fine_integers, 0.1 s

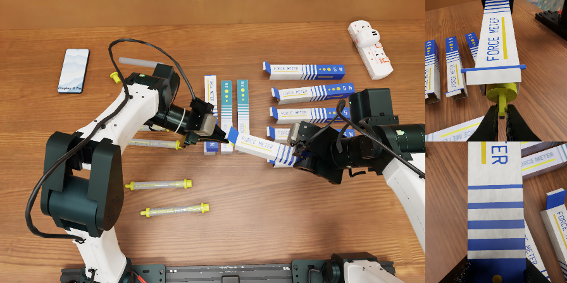R 247 -167 161, 17 47 -87, 94 -34 0, 32. L 307 3 150, -29 -89 -35, -94 34 -9, 7. Camera 68 26 801, 34 0 -94, -3 -100 -1
24741,-16734,16088,-22732,-16032,-6027,3183,30657,274,14984,11176,-16982,8881,722

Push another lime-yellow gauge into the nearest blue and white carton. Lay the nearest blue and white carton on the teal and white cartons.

24746,-16735,16088,-22720,-16012,-6041,2910,30743,-422,15426,11170,-16585,8928,378
